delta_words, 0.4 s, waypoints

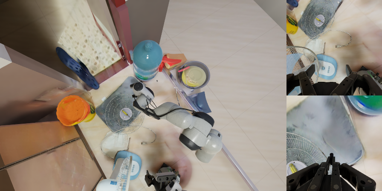R -43 1073 181, -1 100 -2, 94 2 33, 10. L 71 804 -391, -27 95 18, 96 28 -6, 87. Camera 1191, 0 99 17, 100 0 0

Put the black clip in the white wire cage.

R left 98 down 14 near 99 tipaway 1 ccw 23 tipright 1 close 10 L right 0
